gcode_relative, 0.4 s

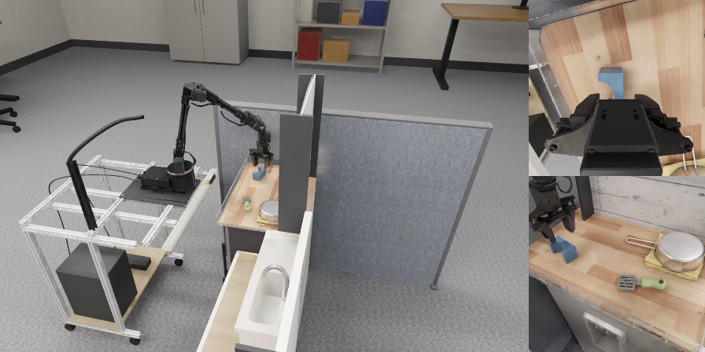R 266 146 59, 1 0 -100, 98 -20 0, 38. Camera 586 -1053 821, -21 81 -55, 97 24 0

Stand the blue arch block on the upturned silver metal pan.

G91 G1 X0.3 Y-1.9 Z-25.7 A-0.8 B0.2 C0.8 S34.7
